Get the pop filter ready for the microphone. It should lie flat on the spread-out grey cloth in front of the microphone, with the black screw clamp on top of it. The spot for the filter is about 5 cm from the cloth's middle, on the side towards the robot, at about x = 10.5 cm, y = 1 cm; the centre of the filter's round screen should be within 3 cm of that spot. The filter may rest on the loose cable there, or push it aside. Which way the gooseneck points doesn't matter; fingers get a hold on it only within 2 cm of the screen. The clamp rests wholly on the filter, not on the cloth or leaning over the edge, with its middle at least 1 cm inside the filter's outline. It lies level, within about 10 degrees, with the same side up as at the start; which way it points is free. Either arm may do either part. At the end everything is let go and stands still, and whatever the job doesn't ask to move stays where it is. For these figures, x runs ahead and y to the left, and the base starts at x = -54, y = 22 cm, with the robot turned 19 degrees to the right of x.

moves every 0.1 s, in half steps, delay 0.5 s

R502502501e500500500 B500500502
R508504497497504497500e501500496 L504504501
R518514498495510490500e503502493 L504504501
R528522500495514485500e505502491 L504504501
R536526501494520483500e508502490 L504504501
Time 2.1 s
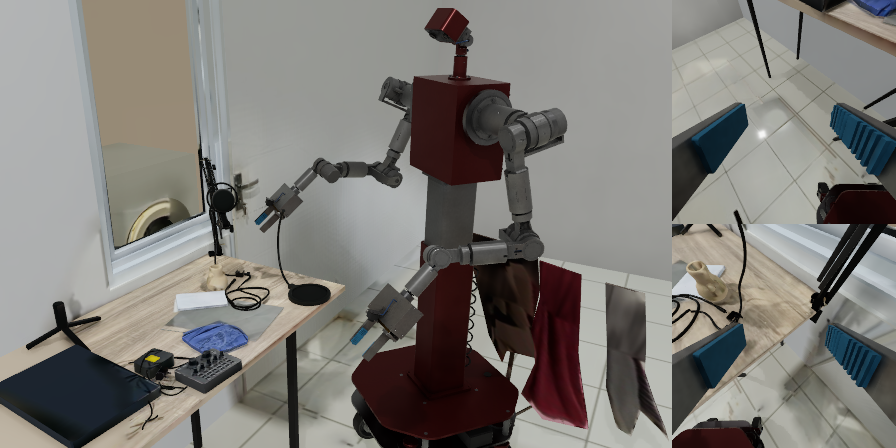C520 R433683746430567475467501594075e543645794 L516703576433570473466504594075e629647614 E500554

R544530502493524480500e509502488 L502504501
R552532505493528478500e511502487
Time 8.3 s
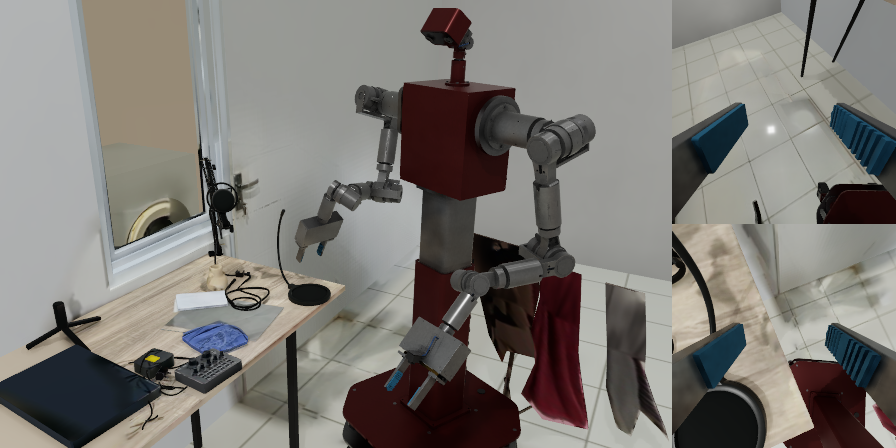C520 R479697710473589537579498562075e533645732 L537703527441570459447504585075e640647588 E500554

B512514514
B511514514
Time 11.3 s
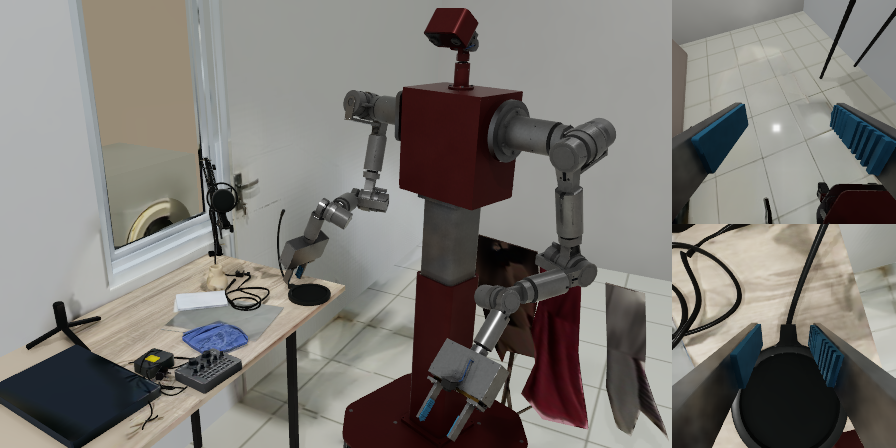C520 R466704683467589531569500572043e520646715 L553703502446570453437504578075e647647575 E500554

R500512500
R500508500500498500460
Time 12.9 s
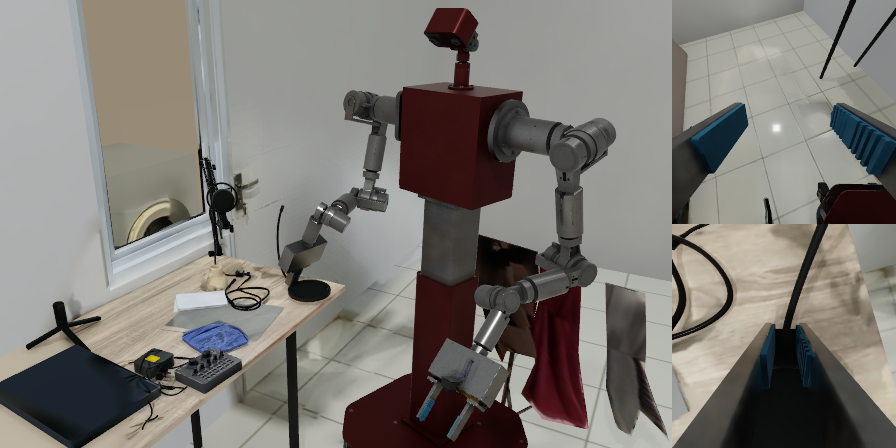C520 R465707685468589531569500573018e520646717 L553703502446570453437504578075e647647575 E500554

hold
hold
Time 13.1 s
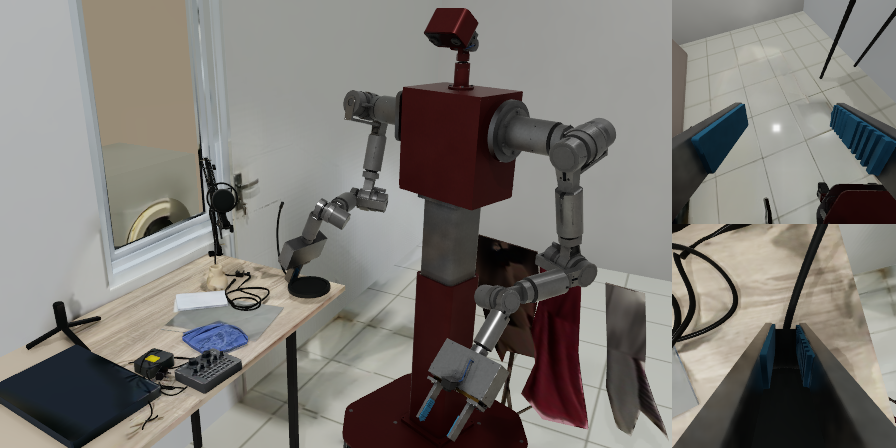C520 R465704685468589531569500573018e520646716 L553703502446570453437504578075e647647575 E500554

hold
R493502489500496500490e494500498
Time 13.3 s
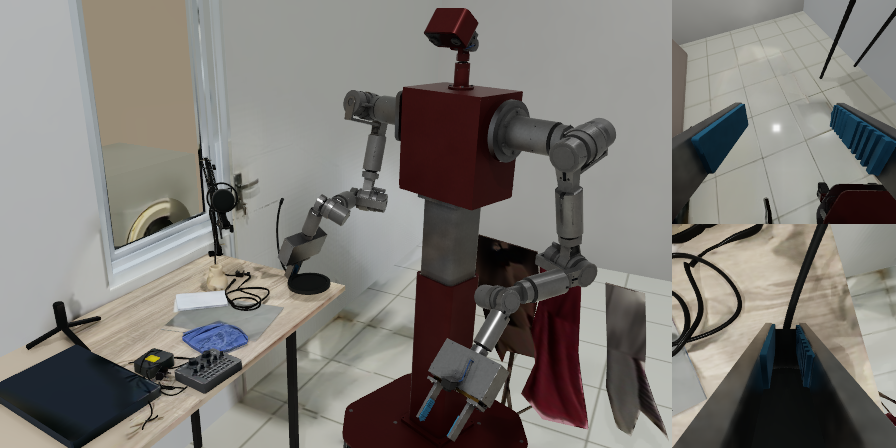C520 R465702685467589531569500573018e519646716 L553703502446570453437504578075e647647575 E500554

R481506461498480499490e478496492
R465510424495460496490e459492487
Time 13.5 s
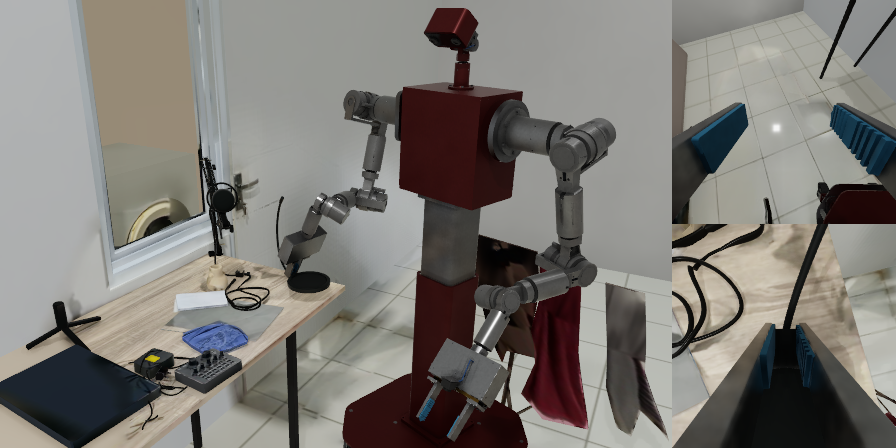C520 R465701685467589531569500573018e519646716 L553703502446570453437504578075e647647575 E500554

R449514395495446496490e440486479
R439516379497438495490e425478474
R433514377498432496490e415470471
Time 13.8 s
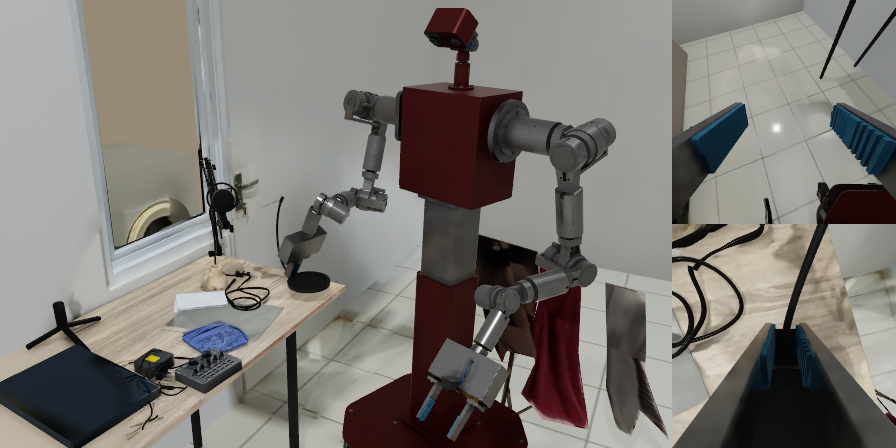C520 R465701685467589531568499573018e519646716 L553703502446570453437504578075e647647575 E500554

R427508385500432497490e411462473
R420504399501436498490e410452474
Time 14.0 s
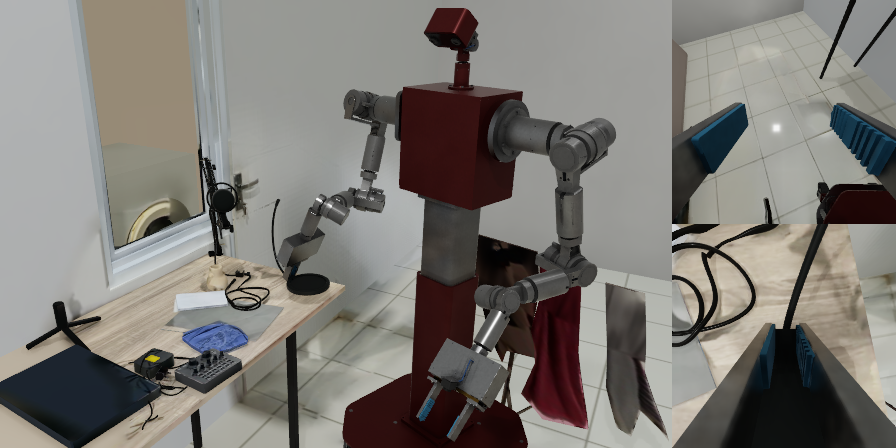C520 R462702679466590527560499580018e516646714 L553703502446570453437504578075e647647575 E500554

R411496416499444502490e413446477
R404488434499452504490e420442480
